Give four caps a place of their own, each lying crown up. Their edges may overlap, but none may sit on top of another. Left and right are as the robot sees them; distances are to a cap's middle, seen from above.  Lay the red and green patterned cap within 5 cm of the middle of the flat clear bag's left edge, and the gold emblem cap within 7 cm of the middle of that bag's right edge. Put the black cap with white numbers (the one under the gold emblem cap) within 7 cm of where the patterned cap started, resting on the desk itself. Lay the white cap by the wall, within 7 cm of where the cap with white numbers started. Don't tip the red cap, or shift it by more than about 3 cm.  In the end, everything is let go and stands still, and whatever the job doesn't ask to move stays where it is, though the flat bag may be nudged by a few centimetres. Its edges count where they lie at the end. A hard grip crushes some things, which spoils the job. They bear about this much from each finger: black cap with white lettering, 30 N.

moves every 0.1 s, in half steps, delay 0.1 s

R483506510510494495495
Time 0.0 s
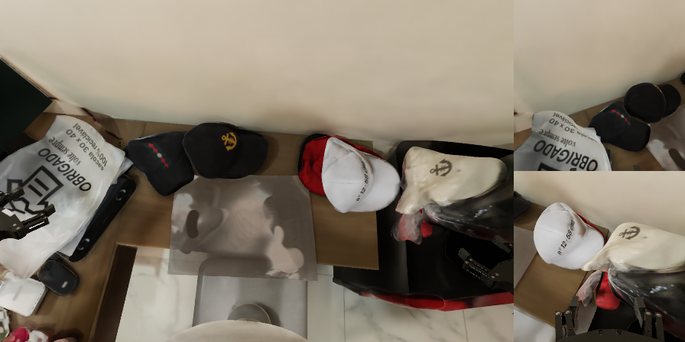C572 R611645257476560576595499531070e592618137 L396640279538556574589501454070e392608155

R466512520517488492500
R428526538535478484488
R403534554550468477490e460560502
R384536559554464478485
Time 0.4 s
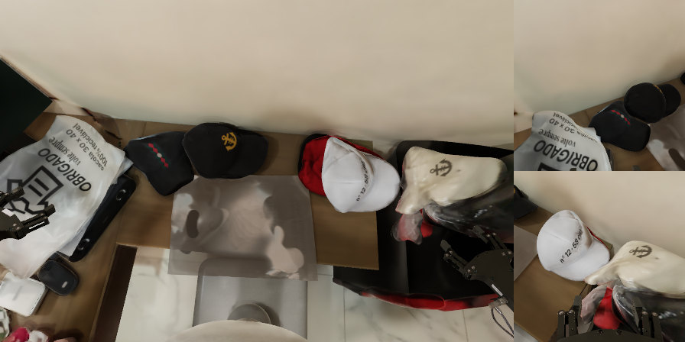C572 R602649263472548583589481542061e588623137 L396640279538556574589501454070e392608155

R384534561556464478490
R382534561550466477486
R384534561544472475491
R380526563539476472494
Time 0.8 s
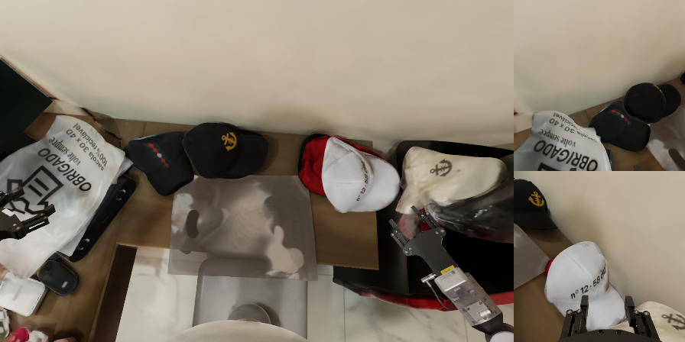C572 R579657275457523587570447548044e585636141 L396640279538556574589501454070e392608155

R378524563535480470500
R378518563531486469500
R378516563529490469500
R376512561527490469500
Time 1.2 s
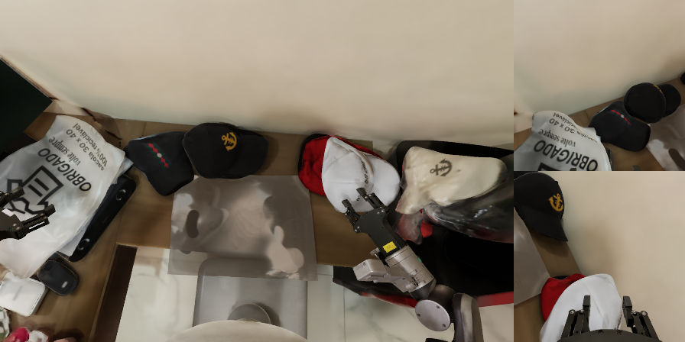C572 R555664288451515586547422541041e583649152 L396640279538556574589501454070e392608155

R376514561527490469500
R382518561525490469500
R388526560521492470500
R397546557512494465500
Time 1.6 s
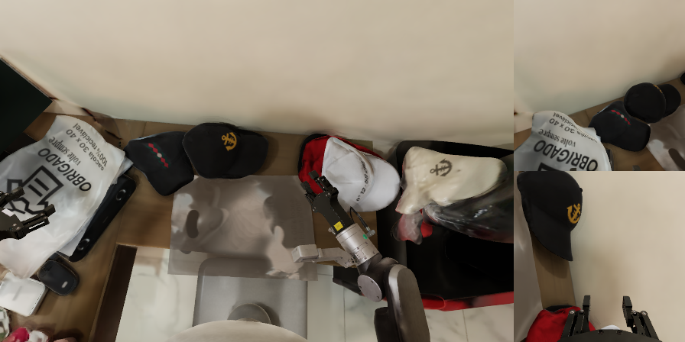C572 R531669300449514585522407528041e577660165 L396640279538556574589501454070e392608155

R403564554506494463500
R417576551500494462500
R429584550494496462500
R458566539491496473500
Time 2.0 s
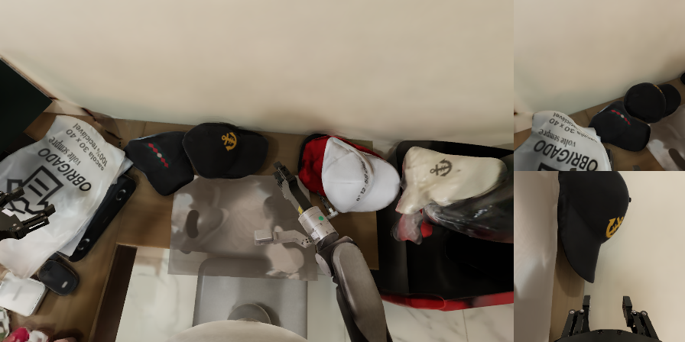C572 R515682309451524584497403526041e572667177 L396640279538556574589501454070e392608155

R479546528490496483500
R494522517495498490500
R495504507
hold
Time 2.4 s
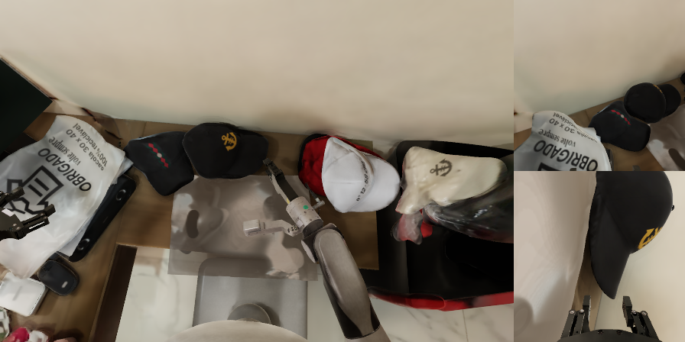C572 R510693315454536581482407531041e570670187 L396640279538556574589501454070e392608155

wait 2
R489502507
R477504514
R472502521
R472502523
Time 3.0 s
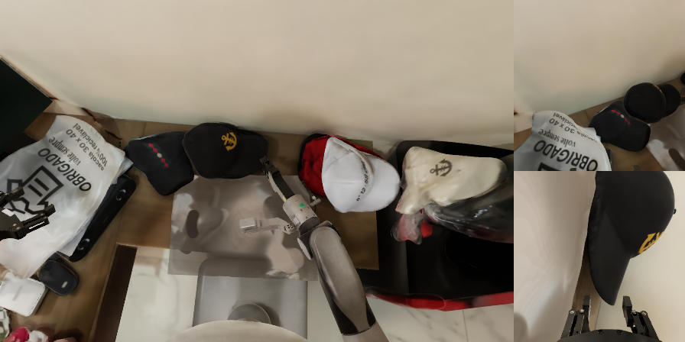C572 R508694316454536581482407531041e568670188 L396640279538556574589501454070e392608155

R480494518502500502500
R487486509504500504500
R493482507511500507488
R493480507515500508488
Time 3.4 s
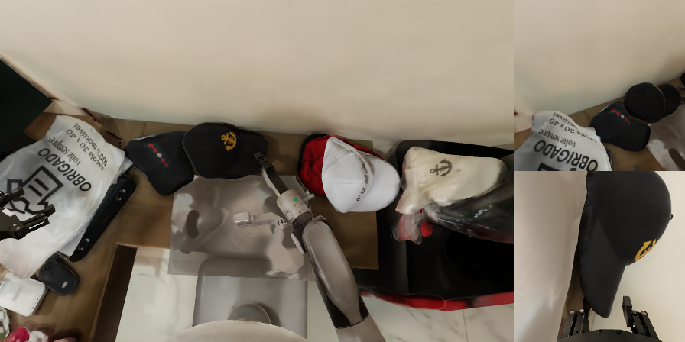C572 R504692320453533582483406529039e566671192 L396640279538556574589501454070e392608155

R492484505517500510481e512498501
R490484505519500512487e512498503
R495488507521500510483
R495484509521500512489
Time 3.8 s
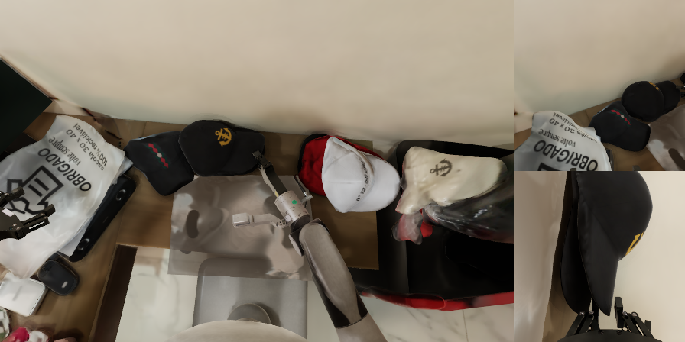C572 R502689321452520585490402517020e567671192 L396640279538556574589501454070e392608155

R495480507519500512486
R493474507520500514492
R494464503518500516500
R498456500516500516500
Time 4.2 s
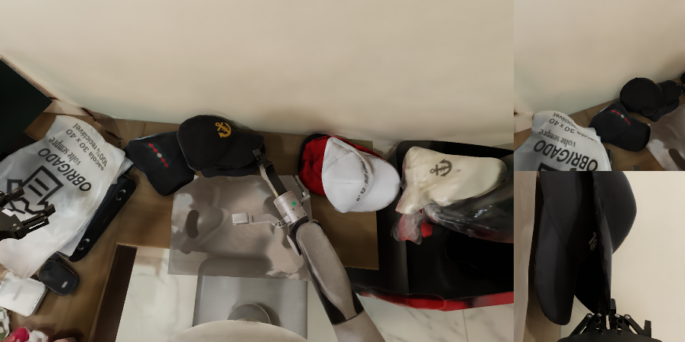C572 R501684322451502587500400502004e566671192 L396640279538556574589501454070e392608155

R502434496516500514500e512498501
R507418491513500513499e518496496
R505420489513498509499
R505436489509500507499
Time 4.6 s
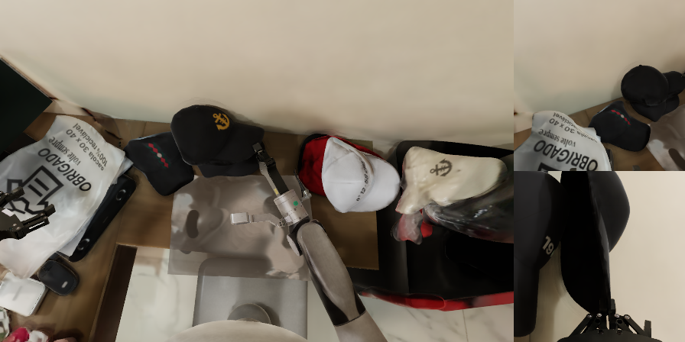C572 R501669321451486586511401490003e567671192 L396640279538556574589501454070e392608155

R506468495
R506490497
R504500500
R504500500
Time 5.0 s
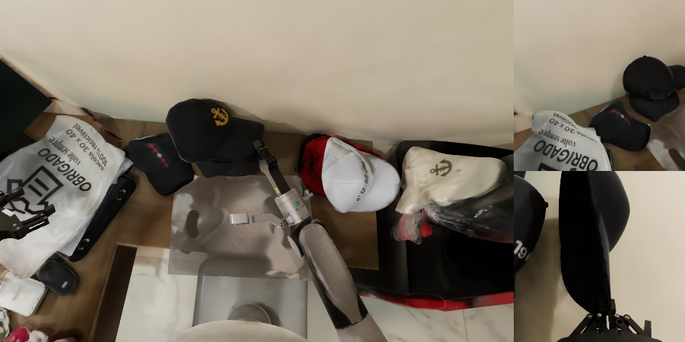C572 R501664321452483586513402488003e568671191 L396640279538556574589501454070e392608155

R504500500
R504500500
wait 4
R516496476500502500499
R529494453500506498499
R550496418500510496499
R561496393502512496499
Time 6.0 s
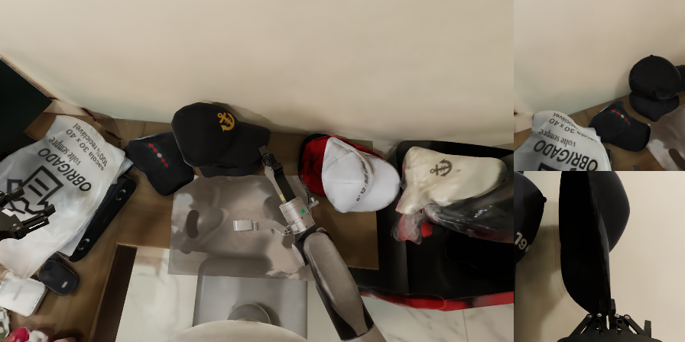C572 R506662314455482587512402486003e571668184 L396640279538556574589501454070e392608155

R570504380500514496499
R574512380496514496499
R572520386496514496499
R571528394495514494499
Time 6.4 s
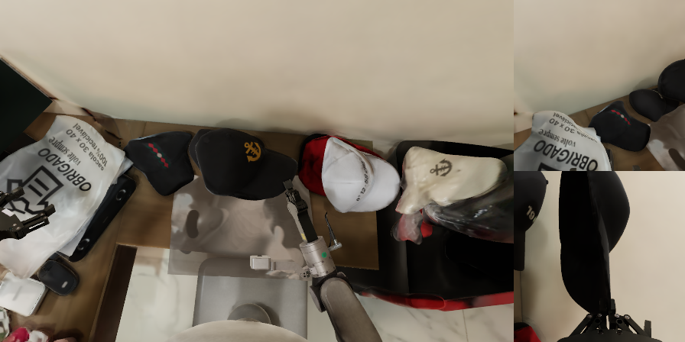C572 R521661292464482591508402484003e579657161 L396640279538556574589501454070e392608155

R572538398491512495499
R576540397491512493499
R577544395491514493499
R579546395491514495499
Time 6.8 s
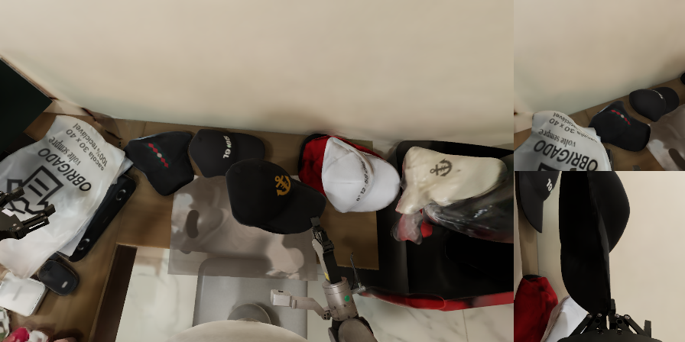C572 R535665274471485595504401485003e585642146 L396640279538556574589501454070e392608155

R578550397489514495499
R578550399489514493499
R559548427493510495499
R540546458496506496499
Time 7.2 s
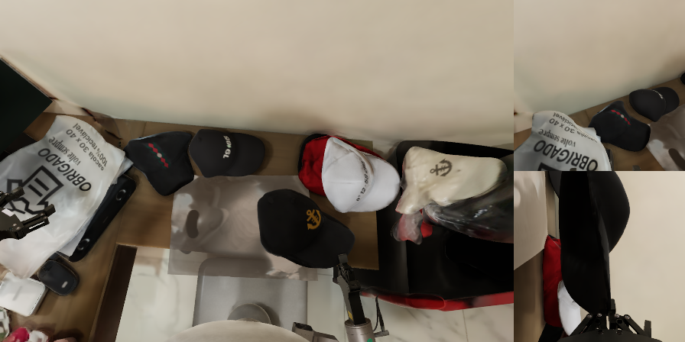C572 R552674252482490598499401489003e586625136 L396640279538556574589501454070e392608155

R524540483e507508507
R516538496e509518511
R504520504
R500506502
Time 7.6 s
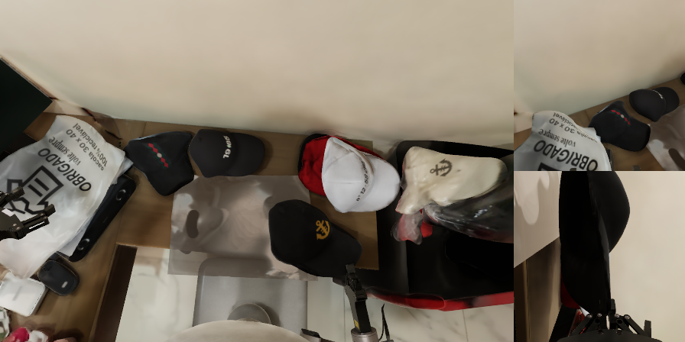C572 R558681249484491598497400491003e587625137 L396640279538556574589501454070e392608155

hold
hold
hold
R498510500490498499514 L515516504509502507500
R498520502480500498507 L527530507515502512500
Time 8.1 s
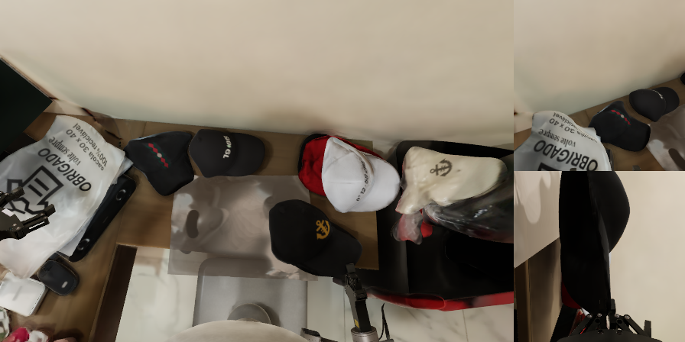C572 R558682249484491598497400491003e587626137 L396640279538556574589501454070e392608155

R498526500472500499514 L558560512531506523487e554564474
R500528498468500497508 L579582520542508534487e567576471
R500530498467500495517 L597586522548510531482
R500530498468500497512 L599588520548510531488
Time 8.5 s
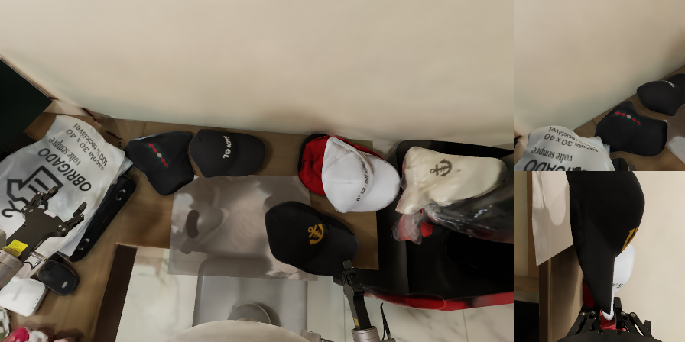C572 R557688249484513598496401512019e590620137 L407654283529543585582534455056e402619150

R502528500468500497519 L598590518536506536486
R502526498470500497513 L596586516526500541491
R514516484482500498508 L596570516513494547495
R529506473492500499500e521464506 L592566512501486550500
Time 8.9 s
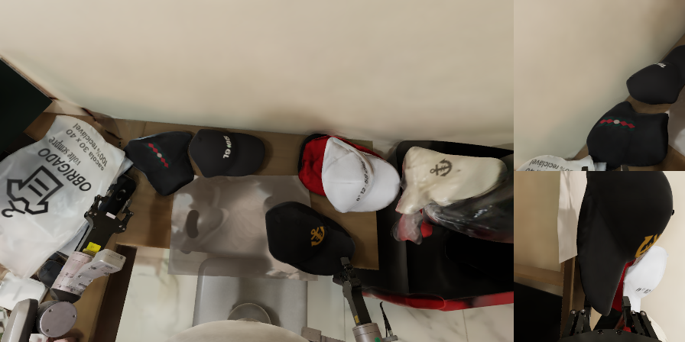C572 R557693249484533593495405532038e594616137 L422669287522530593566566464041e410628149

R533506466e517462504 L594552514498482555500
R531506467 L596552514494478557500
R518506480 L590550519492478553500
R507506491 L585554523489480549500
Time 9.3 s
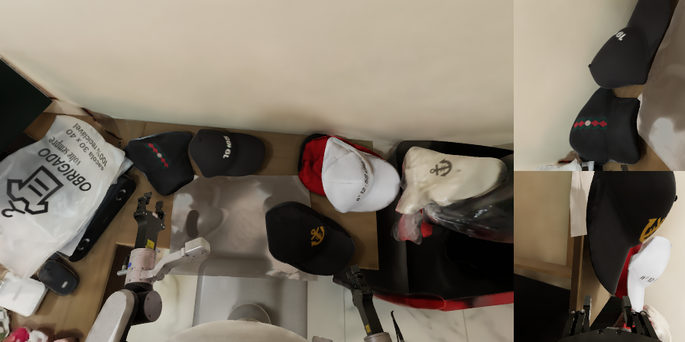C572 R563694244485535592495406535039e596609138 L440685289489537592531590468041e421644156

R502502498 L557542530489484533500
R502502498 L534532535490488519500
R502502498 L510514523495492511500
L507504509
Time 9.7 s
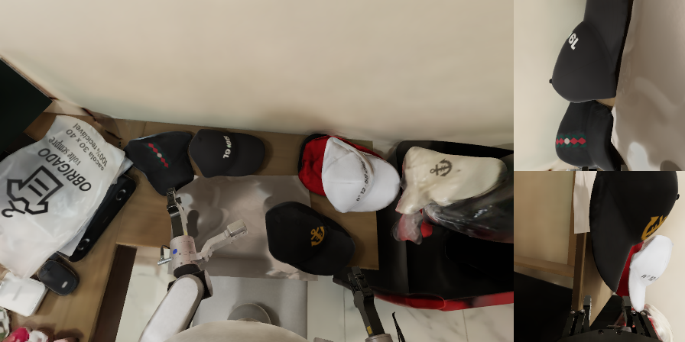C572 R564694244485536592494407535039e597608138 L449693294470539587513592463041e431657168

Le492502505
Le490502505
hold
hold
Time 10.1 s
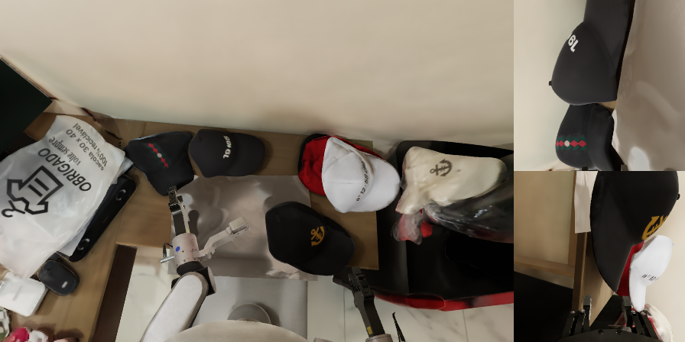C572 R564694244485536592494407535039e597608138 L449693295469539587513592464041e431659170

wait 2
L497504512
L493510527
L484506536
L478502539
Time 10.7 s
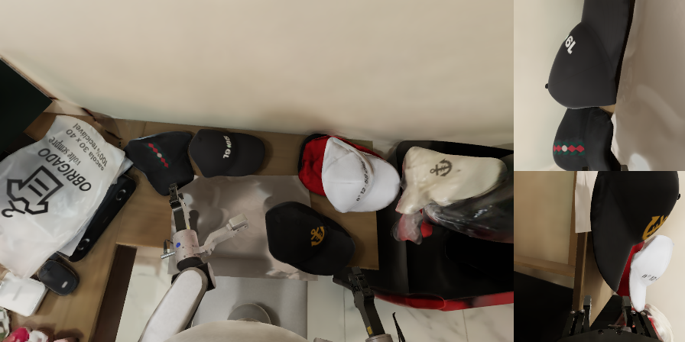C572 R564694243485536592494407536039e597608138 L449695298470539587513592463041e431660172

L481498532504500502494
L486496524511500505494
L491494513517500506484
L494494505521500508487
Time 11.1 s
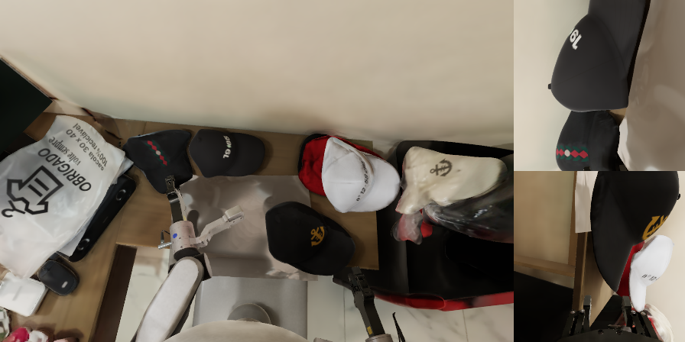C572 R564694243485536592494407536039e597608138 L446694303470534589511594468033e431662175

L496494500523498508480
L496496498521498508486e498500502
L498492496519500508480e490502505
L500486498519502510487
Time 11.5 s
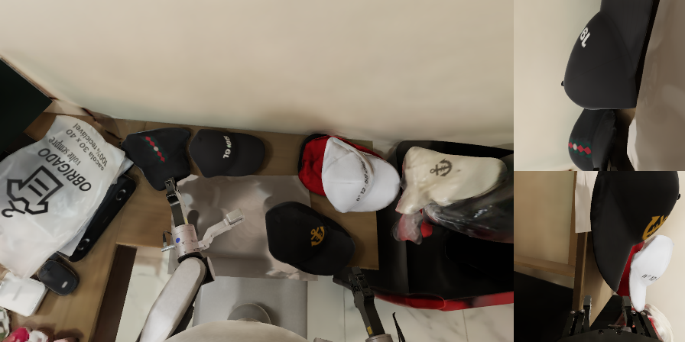C572 R564694243485536592494407536039e597608138 L445692304468517593506598484009e432662175

L499478494519504510495
L499470490521504510500
L499460486519504510500
L499458486515504510500e471492495
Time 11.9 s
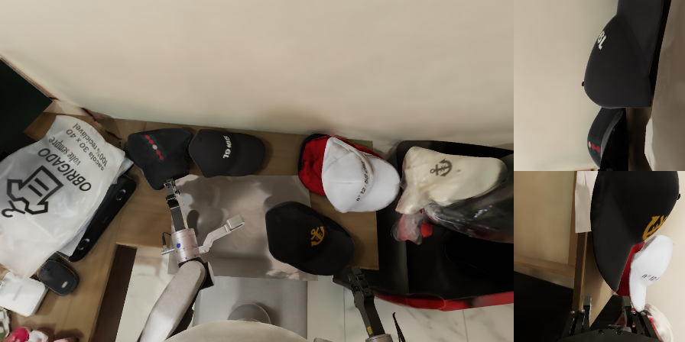C572 R564694243485536592494407536039e597608138 L446687303470503595500600497002e432661174

L503432490515502510498e468492497
L509414493515502510498
L510414495513500509498
L508432495509498507498
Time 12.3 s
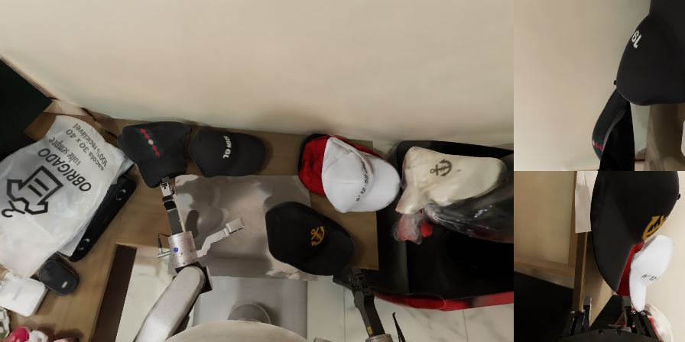C572 R564694243485536592494407536039e597608138 L447673301471490595492599508003e427660173

L504462498506500503498
L500486498e509498491
L500496500e511498493
L496496498
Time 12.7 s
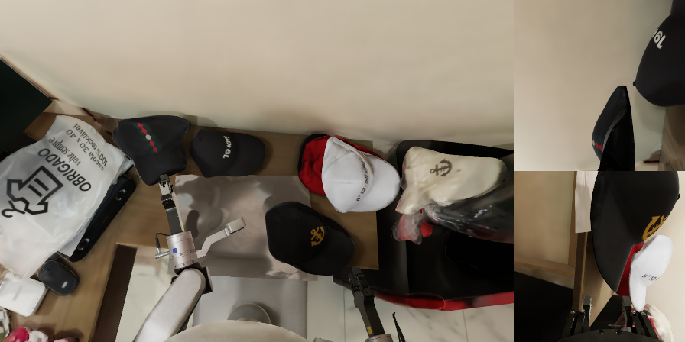C572 R564694243485536592494407536039e597608138 L448667300472487595490599511003e426659173

L496494500
L496494500
L498496500
hold
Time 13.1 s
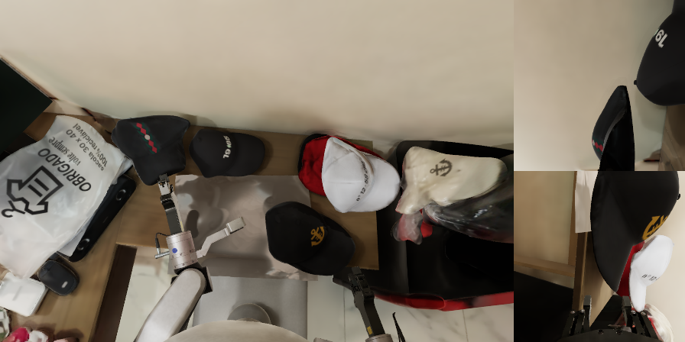C572 R564694243485536592494407536039e597608138 L448667300472486595490599511003e426658171

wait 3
L496498482498508500498
L494496464498518500498
L486498425494536501498
L481498397492550499498
L483512381486554501498
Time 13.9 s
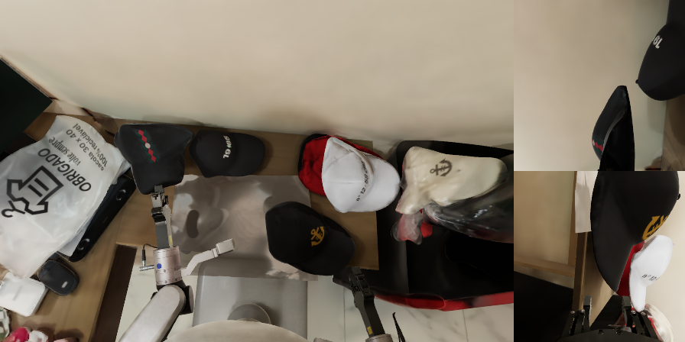C572 R564694243485536592494407536039e597608138 L446665290489487599494599512002e414648164

L487526381484552504498
L496546384483546506498
L498560386481542506498
L498564408482534504498
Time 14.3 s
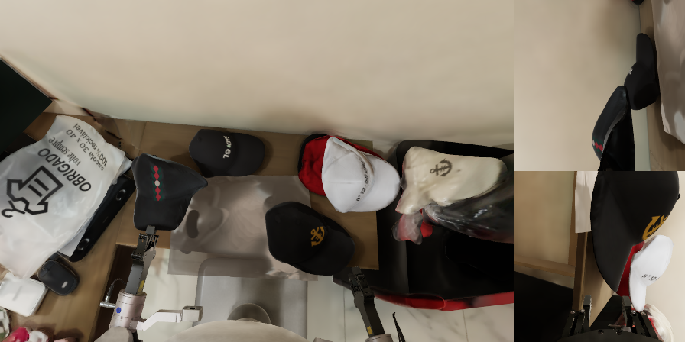C572 R564694243485536592494407536039e597608138 L444670267524496597495600506002e393621159

L499560432486526503498
L498548466492514503498
L499542488496504502498
L502522498
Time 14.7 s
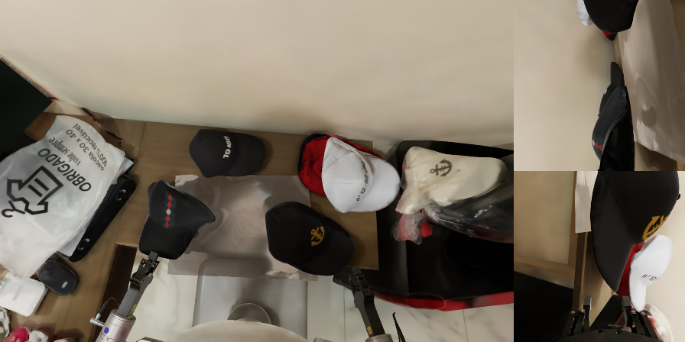C572 R564694243485536592494407536039e597608138 L444680256538504592493600499002e388614161

L502510498
L502502498
hold
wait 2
L500514500490500501514
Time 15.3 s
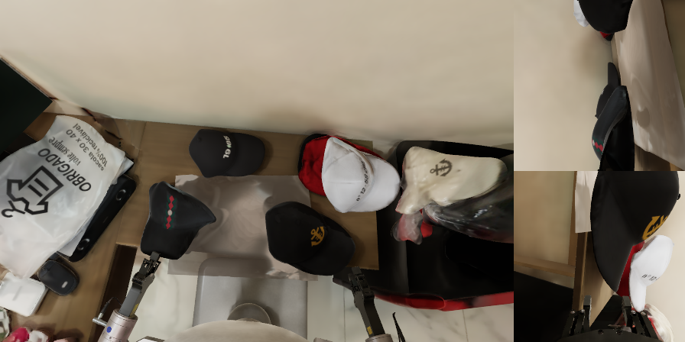C572 R564694243485536592494407536039e597608138 L444682256538504592493600499002e388615161

L500524500482500502508
L500526500478500504518
L500530500477500506511
L500530500477500506520
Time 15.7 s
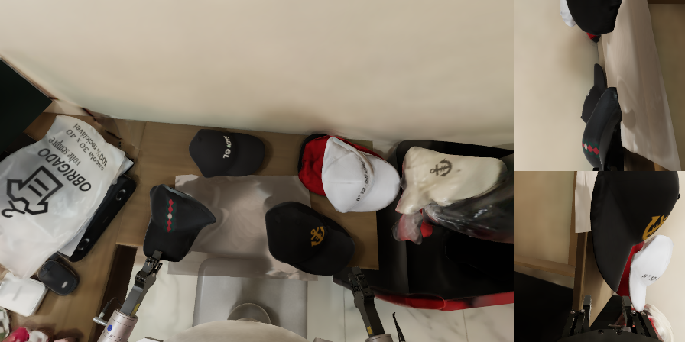C572 R564694243485536592494407536039e597608138 L444687255537516591491599486017e387613162

L500530502477500506514
L497522488480500504515
L494514477486500503508e484478516
L492510463492500503500e487476511
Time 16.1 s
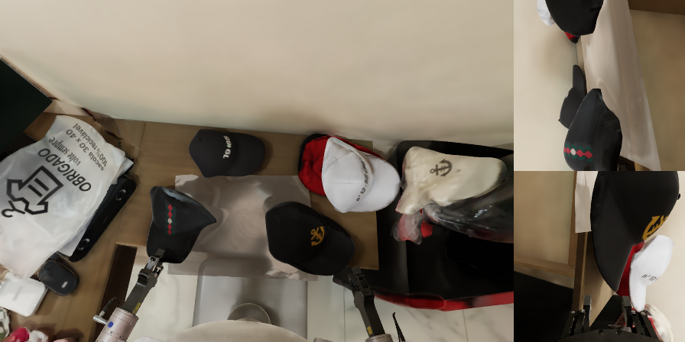C572 R564694243485536592494407536039e597608138 L444692254536530588488595472037e384610164

L493504454
L495506468
L497506486
L498502498
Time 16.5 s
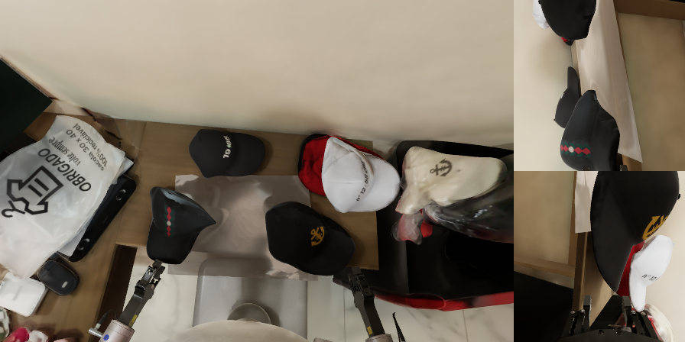C572 R564694243485536592494407536039e597608138 L443693248536532587488595470039e383606165

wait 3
L500480500505498491500
L502460502512496483500
L505424512521494468500
L508396519528492457500
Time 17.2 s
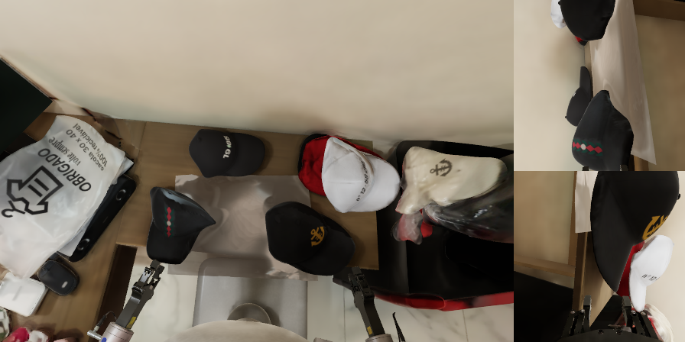C572 R564694243485536592494407536039e597608138 L443688248537526589494596474039e384605164

L521414544516494460500
L529442563503500468500e483518526
L542460590495506472500e475530545
L551474605487512475500
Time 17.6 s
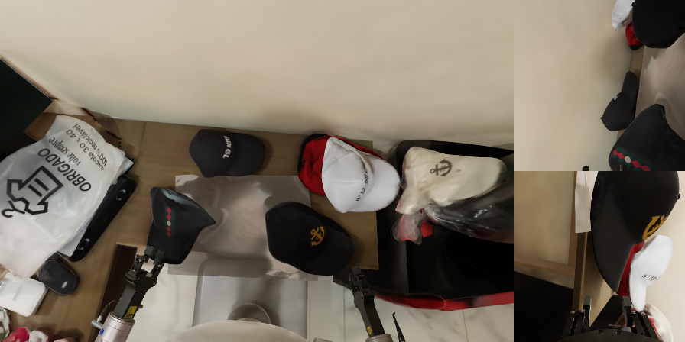C572 R564694243485536592494407536039e597608138 L447672258538507592524595483039e383608166

L557476619486514477500
L557476623484514478500
L559476620482514478500
L561478616482514480500
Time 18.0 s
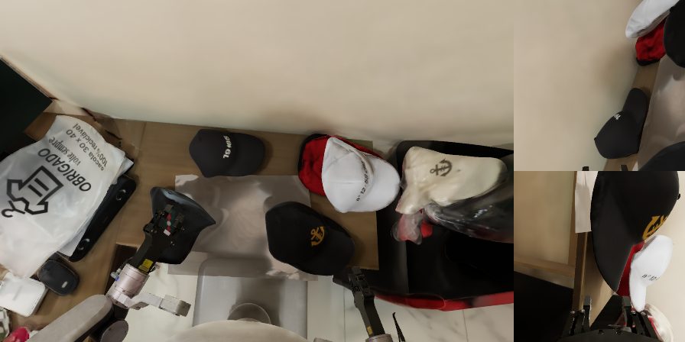C572 R564694243485536592494407536039e597608138 L458671281547514587538586466039e380619177

L562480608478514484500
L557484605473514489500
L569486603461516492500
L578490606451516497500e549594636
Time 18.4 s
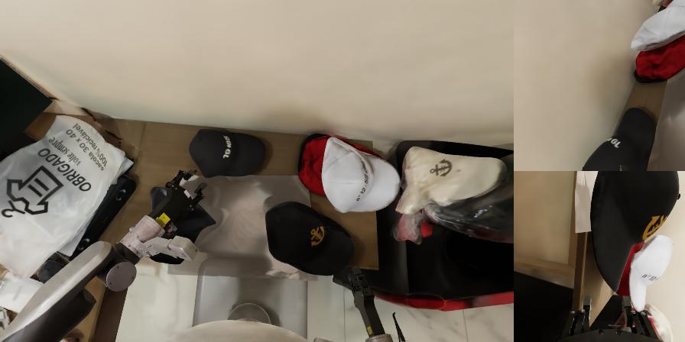C572 R564694243485536592494407536039e597608138 L469670299556525579542574447039e381633190

L583486600448518501500e562580666
L584486592444518504500
L575490579445518514500
L567492567448518522500
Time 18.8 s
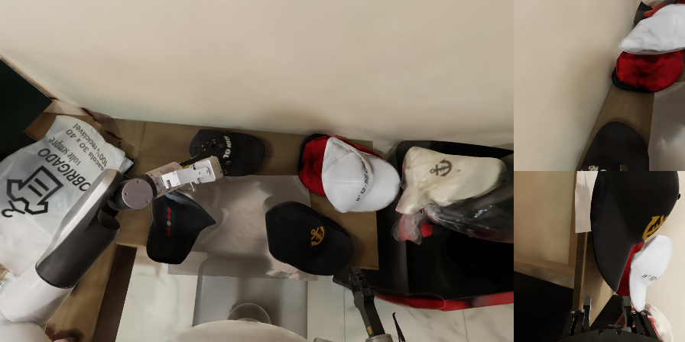C572 R564694243485536592494407536039e597608138 L486675317563560549530539413039e394647226

L552498553449518534500
L541502542452518539500
L528500533465514534505
L521500526475510527505
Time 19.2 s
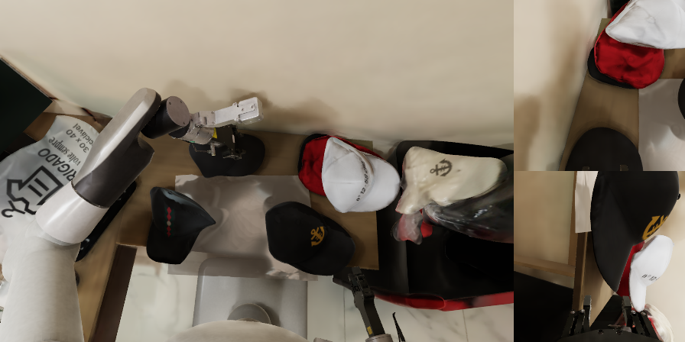C572 R564694243485536592494407536039e597608138 L494678324552584516514509401039e408637257

L509500513487504513500e533446545
L505494508e506470517
L492500505
hold
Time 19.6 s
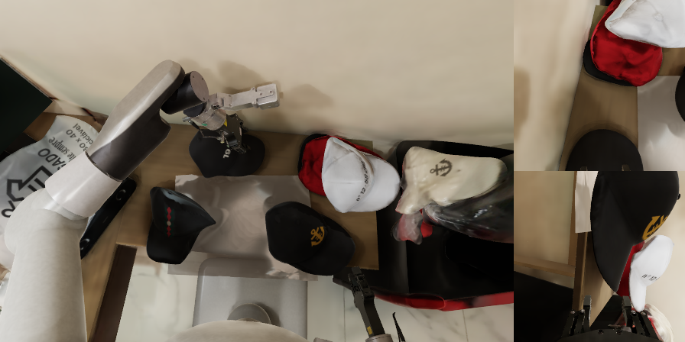C572 R564694243485536592494407536039e597608138 L497678327543590504510500400044e416627268

hold
hold
hold
hold
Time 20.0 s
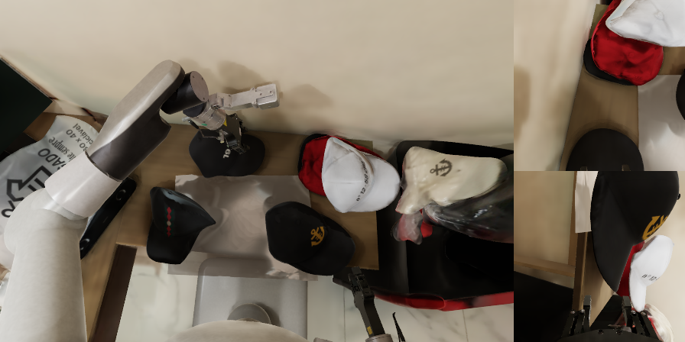C572 R564694243485536592494407536039e597608138 L497678327543590504510500400044e416627268

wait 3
L496520500
L494540499
L491558495
L489564495e493506495
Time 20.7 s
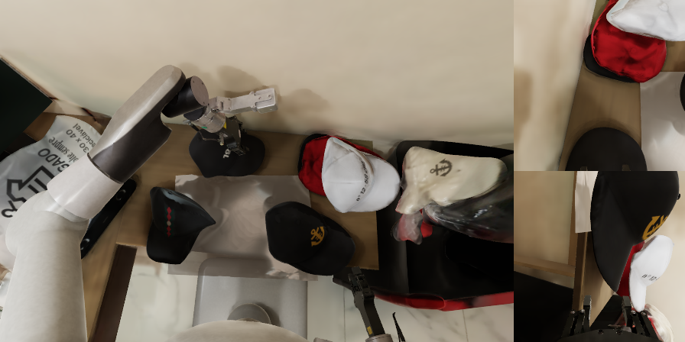C572 R564694243485536592494407536039e597608138 L496683328543590505510501400044e415628267

L479544496e483494496
L462524500
L458506502
L458504498
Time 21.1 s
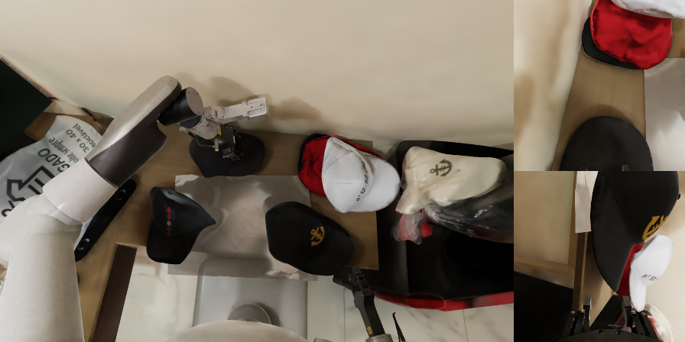C572 R564694243485536592494407536039e597608138 L491690327542590505510501400044e412628265

L442502502498504500500
L428500504e459472488
L409500510500504502500e450466485
L397500511502506504500
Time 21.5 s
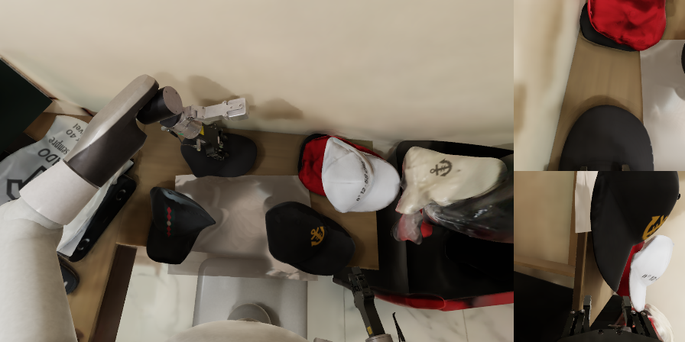C572 R564694243485536592494407536039e597608138 L480690327543590503507500400044e405625262

L398500509500506502500
L400502509498506500500
L405502510498506500500
L409502510
